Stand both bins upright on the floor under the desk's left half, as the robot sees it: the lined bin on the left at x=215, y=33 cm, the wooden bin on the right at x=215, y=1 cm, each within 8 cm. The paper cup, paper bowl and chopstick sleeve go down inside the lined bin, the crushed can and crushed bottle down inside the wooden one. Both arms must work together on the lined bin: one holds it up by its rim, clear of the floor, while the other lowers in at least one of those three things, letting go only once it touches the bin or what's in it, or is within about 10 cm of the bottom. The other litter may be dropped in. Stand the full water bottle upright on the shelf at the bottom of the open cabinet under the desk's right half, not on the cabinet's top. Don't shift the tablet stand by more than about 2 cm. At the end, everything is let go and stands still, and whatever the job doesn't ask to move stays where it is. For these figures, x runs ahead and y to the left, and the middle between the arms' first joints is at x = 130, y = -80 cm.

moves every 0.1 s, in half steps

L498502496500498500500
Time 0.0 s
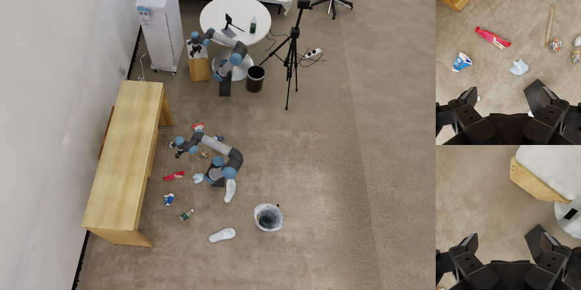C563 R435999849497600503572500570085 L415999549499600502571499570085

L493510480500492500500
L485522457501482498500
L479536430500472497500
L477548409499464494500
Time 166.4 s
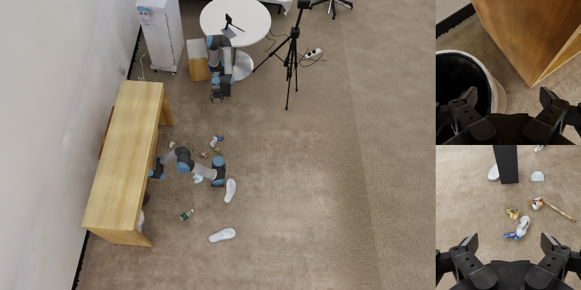C563 R493999716507570429401512503085 L308999526456587524563511577085

L664518578517468470500
L684518573516466467500
L690518562514466468500
L678518549510468473500
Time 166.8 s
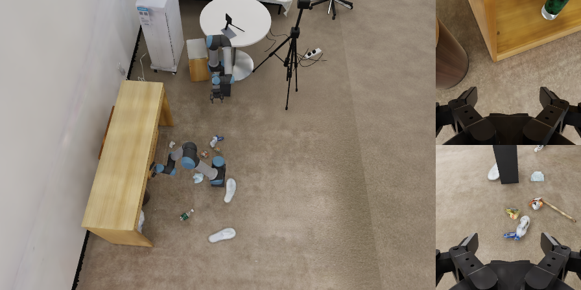C563 R493999716507570429401512503085 L344999540470592525543489590085

L646514535505474479500
L595510520503482485500
L541504508502492494500
L509500502
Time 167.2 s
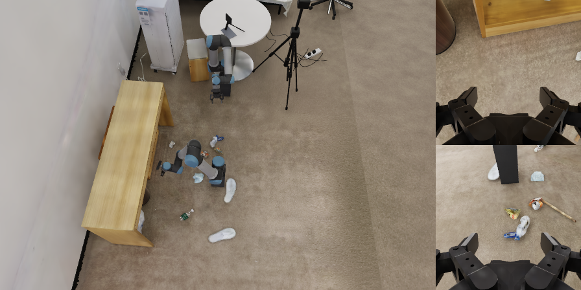C563 R493999716507570429401512503085 L360999544475594524532484593085

hold
hold
hold
L503506512500502497500
L512520544500504493500
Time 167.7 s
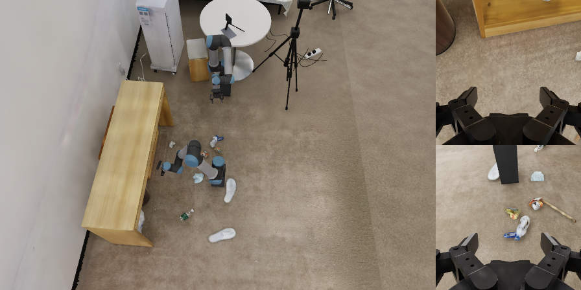C563 R493999716507570429401512503085 L361999545475594525533484593085

L528540587501506488500
L549564630501508481500
L574582663501510476500
L601594683497510470500
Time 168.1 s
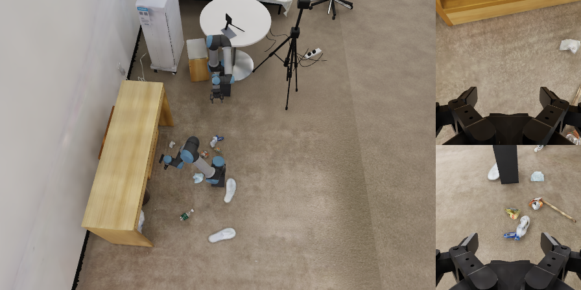C563 R493999716507570429401512503085 L370999570487596526535479591085

L632602691492512470500
L662608686488514469500
L683608669484514468500
L698604646479514472500
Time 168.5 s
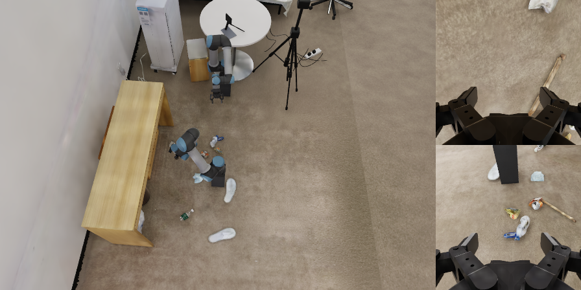C563 R493999716507570429401512503085 L394999600505598521539478590085

L707598617475514474500
L708592585473514480500
L697582553470512483500
L680572528471510489500
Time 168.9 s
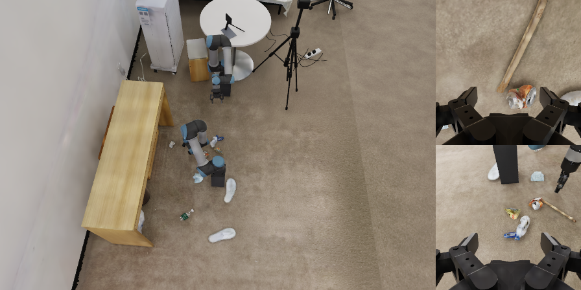C563 R493999716507570429401512503085 L435999619520598502545489589085

L653560508473510493500
L625548495478508496500
L590536489484508498500
L555524489488504499500
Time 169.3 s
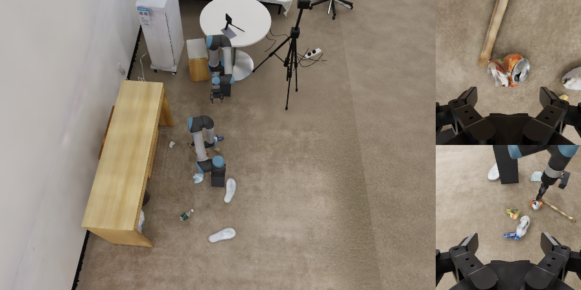C563 R493999716507570429401512503085 L456999620522597489549498587085

L524514491493502500500
L509508492
L503508492
L502508494
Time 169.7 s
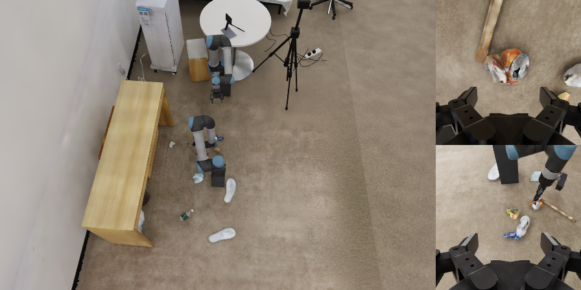C563 R493999716507570429401512503085 L458999619522597488549500587085

L502506494
L501504496
hold
hold
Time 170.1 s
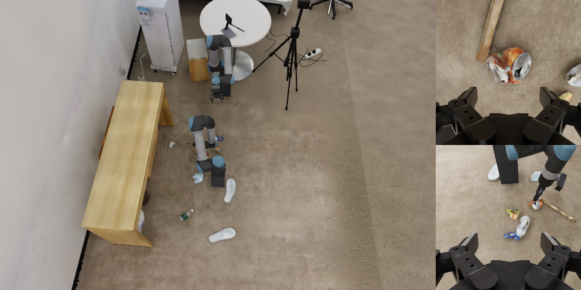C563 R493999716507570429401512503085 L458999619523597487549500587085

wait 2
L501512498
L505524496
L508532496500502500500
L510532497
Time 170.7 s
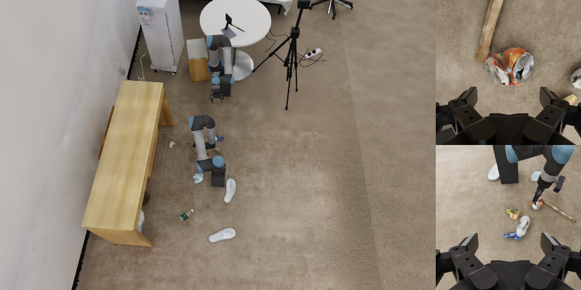C563 R493999716507570429401512503085 L459999618522597487550501587085

L507530498500504500500
L507530498
L506526499
L504518501
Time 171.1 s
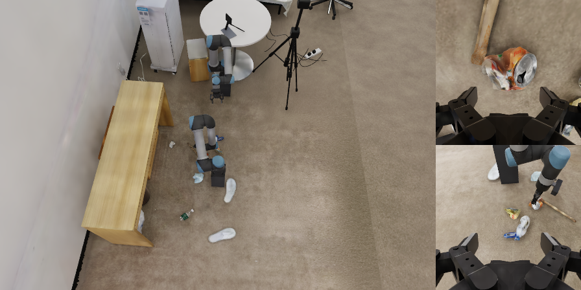C563 R493999716507570429401512503085 L460999617522596486551501586085

L504516501503502500500
L504518501
L506520499
L504518501
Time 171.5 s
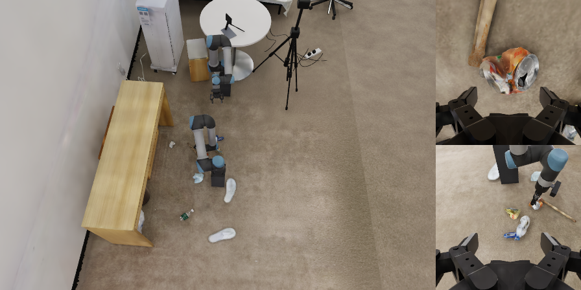C563 R493999716507570429401512503085 L461999616522597487552500586085

L506516502
L506514502500502500500
L504512501
L504510501
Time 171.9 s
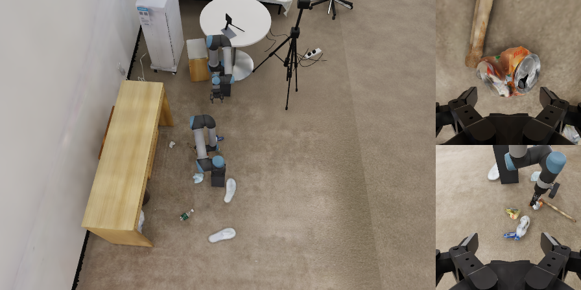C563 R493999716507570429401512503085 L462999616522597486552500585085

L503510502
L503510502
L502510501
L502508501
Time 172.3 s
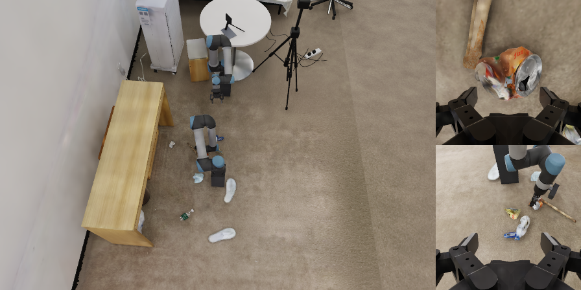C563 R493999716507570429401512503085 L462999616522597486552500585085

L502506501
L503506502
L503506502
L502506504
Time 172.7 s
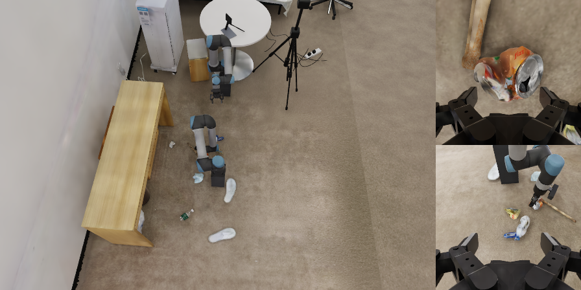C563 R493999716507570429401512503085 L463999616522597486552500585085

L500506503500502500500
L503506502
L502506501
L502506501
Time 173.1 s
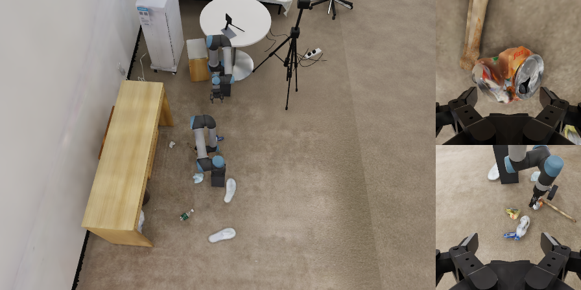C563 R493999716507570429401512503085 L463999616522597486553500585085

L502506501
L502506501
L500504503
L500504503
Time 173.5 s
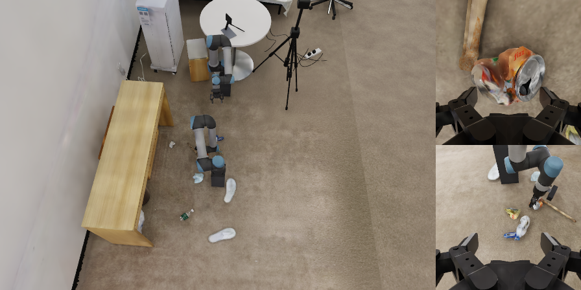C563 R493999716507570429401512503085 L463999615522597486553500585085

hold
hold
hold
hold
L500500503501500498460
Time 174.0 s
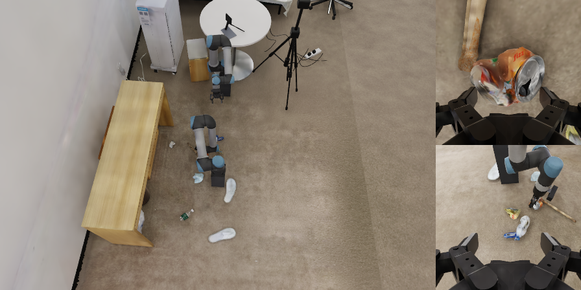C563 R493999716507570429401512503085 L463999616522597486553500585085

L502500501500500500460
L502498501500500500460
L500496500500500500460
L498488499500500500460
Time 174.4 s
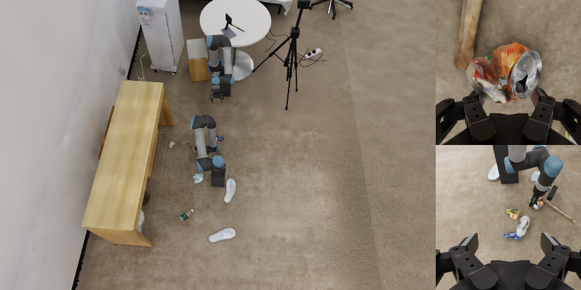C563 R493999716507570429401512503085 L463999616522597486553500585061

L497490500500500500460
L497488500500500500460
L499490502501500498460
L499442504
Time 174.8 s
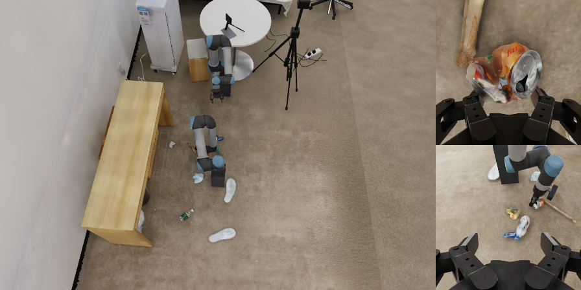C563 R493999716507570429401512503085 L463999615522596485553501585061

L499396504
L499362504
L498364503
L498412503
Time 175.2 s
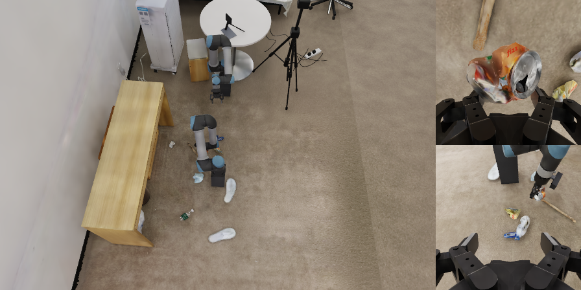C563 R493999716507570429401512503085 L463999615522596486553500585061

L498460503
L500496500
L500496500
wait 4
L490498503502498501490
L463492510505494506490
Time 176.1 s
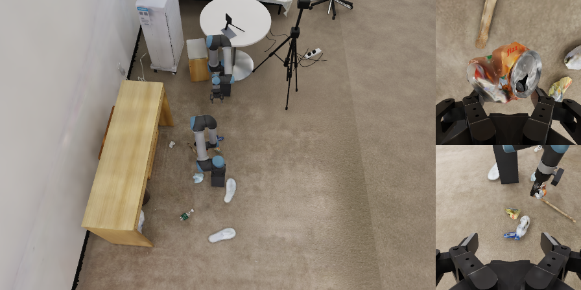C563 R493999716507570429401512503085 L462999616522597487553500585061

L420486518511484513490
L372476523516476519490
L327464517519466524490
L287450500522460531490
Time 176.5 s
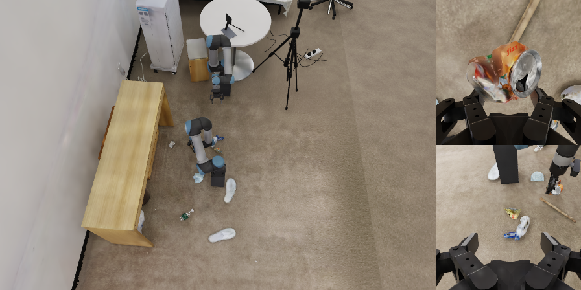C563 R493999716507570429401512503085 L438999618511599499538497592061

L255434472522452538490
L235420432518448543490
L224402389516444546490
L321432416509464532490
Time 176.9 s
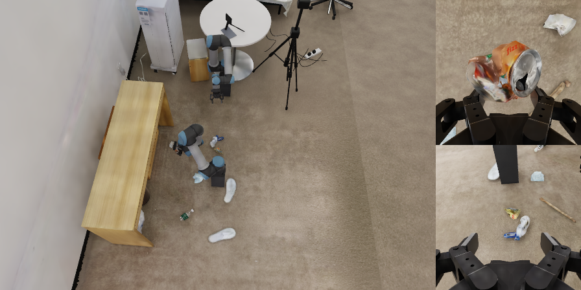C563 R493999716507570429401512503085 L392999605484598509508492599061

L328424389506462532490
L319408345501456536490
L343418360502460531490
L367414343499462529490
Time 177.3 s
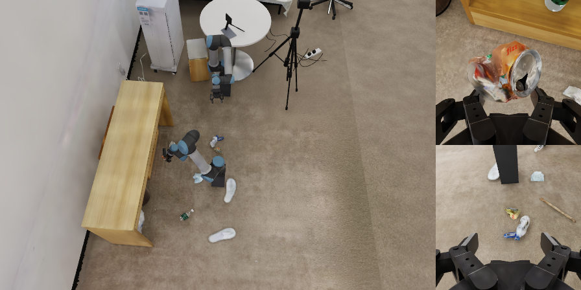C563 R493999716507570429401512503085 L365999582465594504487491599061

L374402313498458533490
L390414335497462528490
L419420336495464526490
L432416329495464524490
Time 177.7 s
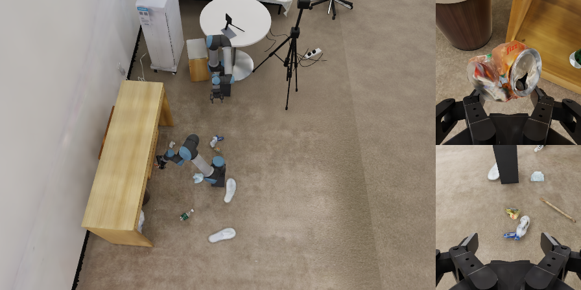C563 R493999716507570429401512503085 L346999550449586492465488593060

L427396285491458528490
L455418335493468520490
L477448399495480514490
L490474456498492506490
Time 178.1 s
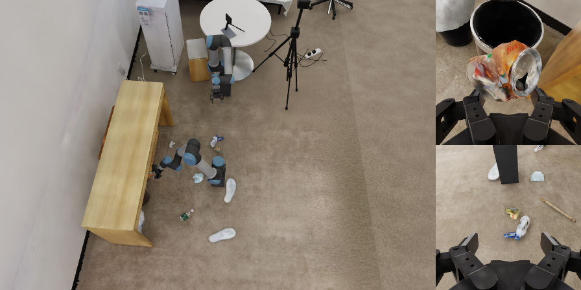C563 R493999716507570429401512503085 L339999523443579478450487585061

L495490489
L496496499
L496496499
L496496499
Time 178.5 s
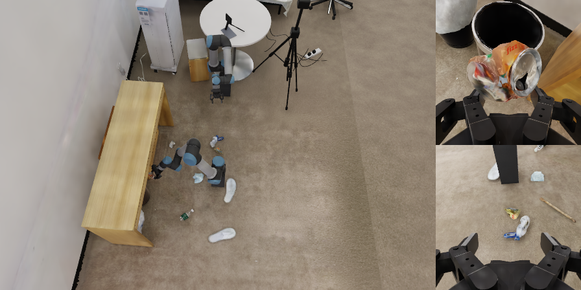C563 R493999716507570429401512503085 L338999522442579478450487585061

hold
L485500497499500502490
L452502487495498504490
L406510473490498507490
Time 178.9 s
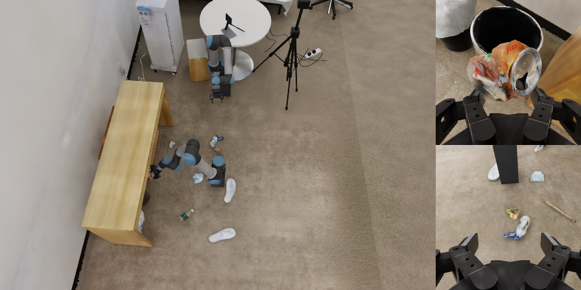C563 R493999716507570429401512503085 L333999521441577477449487585060

L366520456484498508490
L348532440481498509490
L344542428478498509490
L356550422480496507490
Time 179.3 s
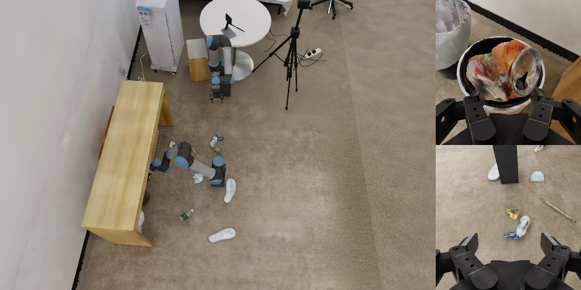C563 R493999716507570429401512503085 L306999510436570467449493586060

L377552424481496506490
L409548435485496504490
L448540457489498502490
L480526480
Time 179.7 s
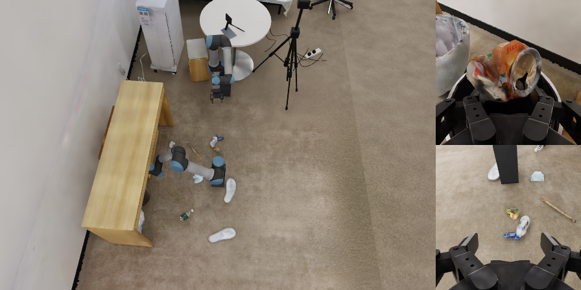C563 R493999716507570429401512503085 L290999500434564460447499585060

L499518494
L501516498
L501516498
L503516500
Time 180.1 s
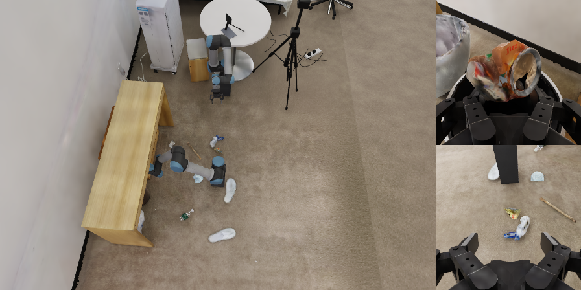C563 R493999716507570429401512503085 L289999499434564460447499585060

L503510500
L503506500
L503506500
L500504500
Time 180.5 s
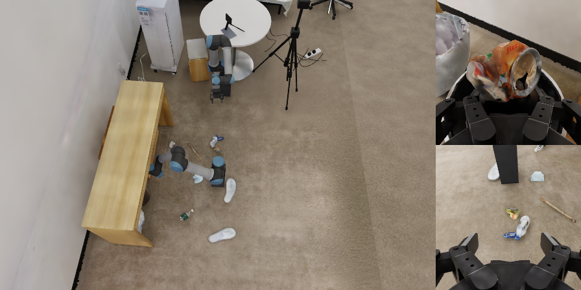C563 R493999716507570429401512503085 L290999499435564460447500585060

hold
hold
hold
hold
L500500500500500500525
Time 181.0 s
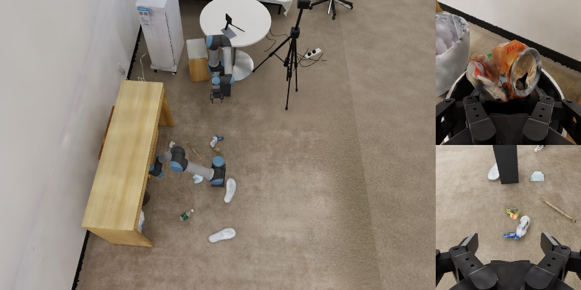C563 R493999716507570429401512503085 L290999499435564460447500585060

L500500500500500500525
L500500500500500500525
L500498500500500500519
L500498500500500500508
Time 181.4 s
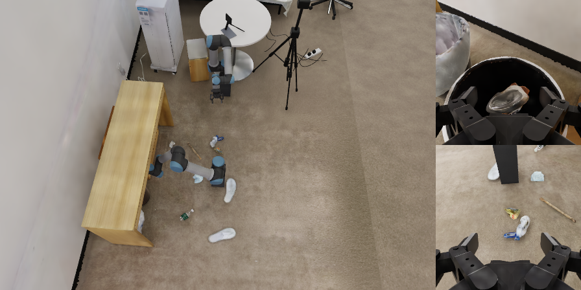C563 R493999716507570429401512503085 L290999499435564460447500585085

hold
hold
hold
hold
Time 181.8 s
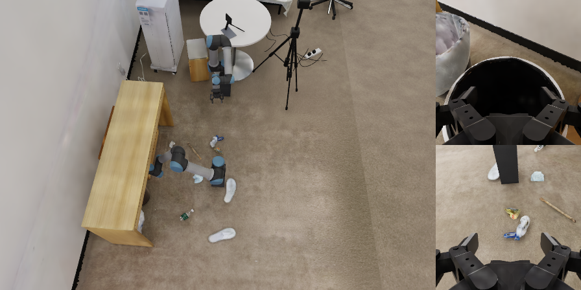C563 R493999716507570429401512503085 L290999499435564460447500585085

hold
hold
hold
hold
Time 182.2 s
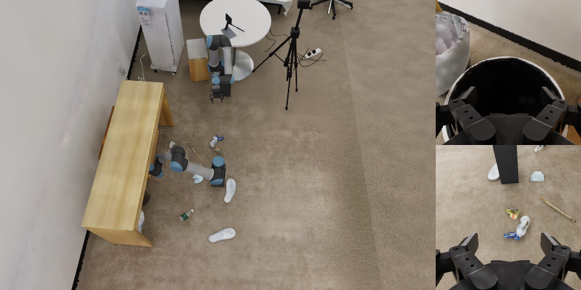C563 R493999716507570429401512503085 L290999499435564460447500585085

hold
L518498469501500496500
L566496397505498489500
L632492317513496479500
L683488282517496477500
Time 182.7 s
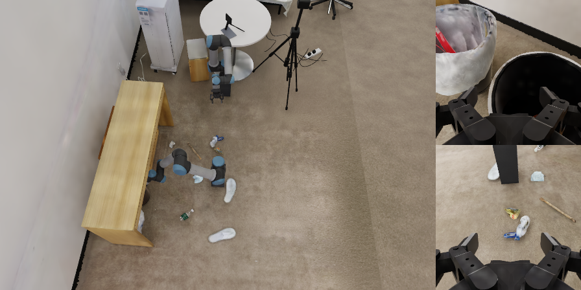C563 R493999716507570429401512503085 L305999478442572462446501584085

L692486306518496479500
L645486370514498488500
L570488442508498496500
L517492487
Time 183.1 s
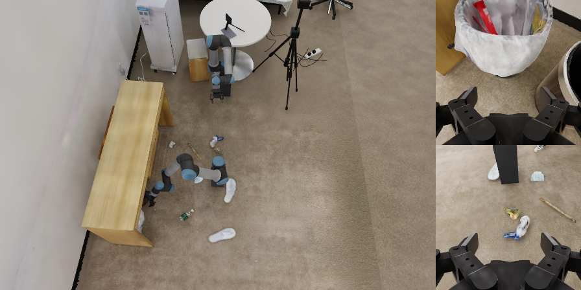C563 R493999716507570429401512503085 L328999456448579467445499583085

L498492503
L498494503
L496492502
L496492502
L499494502
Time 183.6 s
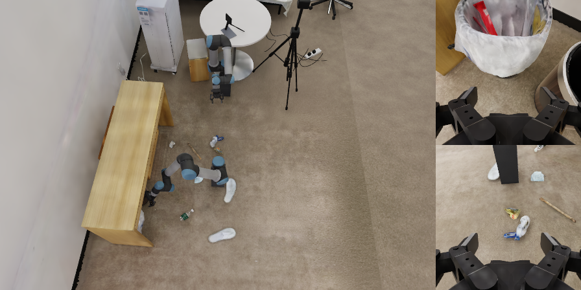C563 R493999716507570429401512503085 L328999456448579467445499583085

L499496502
hold
L542544476504500488500
L658650427514498461500
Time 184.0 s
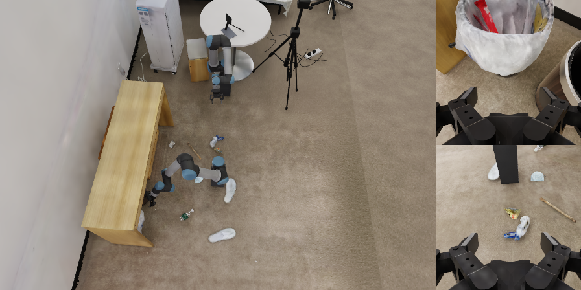C563 R493999716507570429401512503085 L333999454452581468445500583085

L649642433512498464500
L755710427526494447500
L669634463519494467500
L805708463539490444500
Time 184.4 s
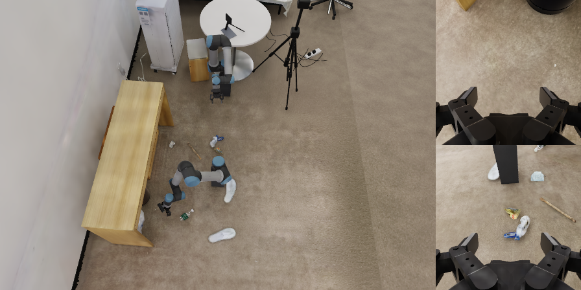C563 R493999716507570429401512503085 L370999442477595479442504582085

L678616491524494468500
L772656508539492457500
L694602526530494472500
L661584524527494477500
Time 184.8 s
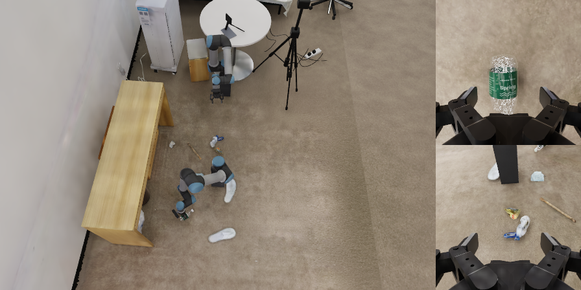C563 R493999716507570429401512503085 L408999443497600497440501580085

L546526512508498493500
L509510504
L510510503
L508510503
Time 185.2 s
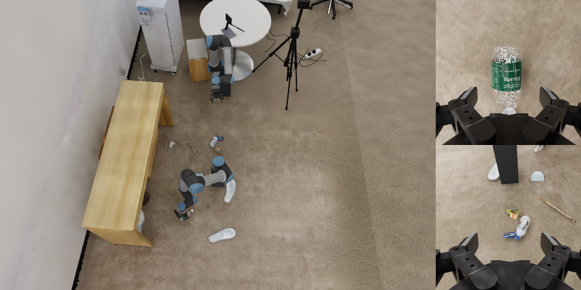C563 R493999716507570429401512503085 L413999444500600500439500579085

L508510503
L506506502
L504504501
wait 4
L503512500
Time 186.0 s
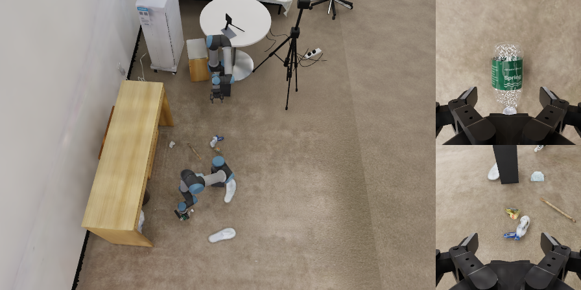C563 R493999716507570429401512503085 L413999445500600500439500579085

L506524499
L508532499
L507532498500502500500
L502522497
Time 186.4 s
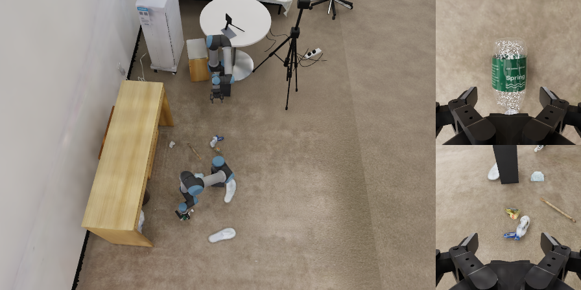C563 R493999716507570429401512503085 L415999445501600500440500580085

L500522497
L498522496
L497528498
L495524496
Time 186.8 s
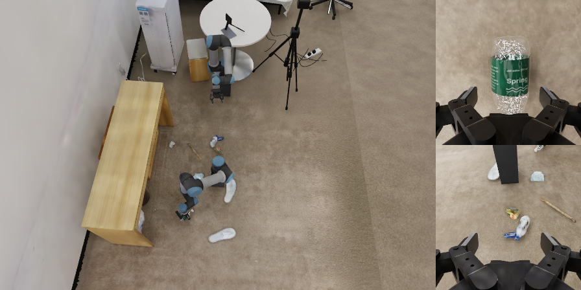C563 R493999716507570429401512503085 L416999445501600500440500580085

L497522498
L495518496
L497514498
L495514496
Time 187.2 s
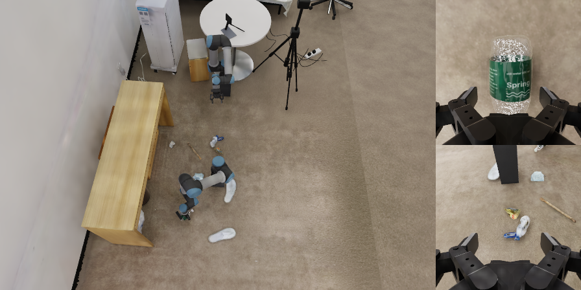C563 R493999716507570429401512503085 L416999445501600500440500580085

L497514498
L495514496
L497510498
L495510496
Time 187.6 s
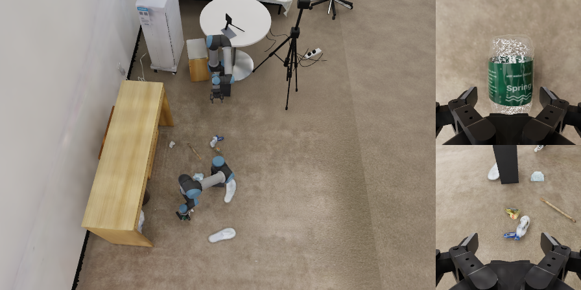C563 R493999716507570429401512503085 L416999445501600500440500580085

L497508498
L495508496
L497508498
L497508498
